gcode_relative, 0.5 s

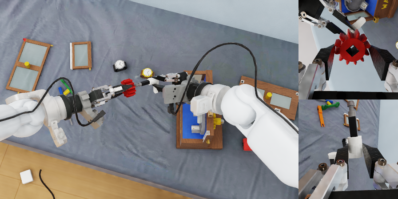R 530 170 224, 22 80 -56, 77 22 61, 20. L 473 238 254, 62 -71 -35, -7 39 -92, 48. Camera 85 59 1417, 31 9 -95, 27 -96 0

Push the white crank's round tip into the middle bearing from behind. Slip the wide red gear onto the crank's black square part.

T1 G91 G1 X0.0 Y0.0 Z0.0 A0.0 B0.0 C0.0 S0.0
T2 G91 G1 X5.7 Y-5.3 Z-3.5 A-0.5 B0.4 C0.0 S4.6
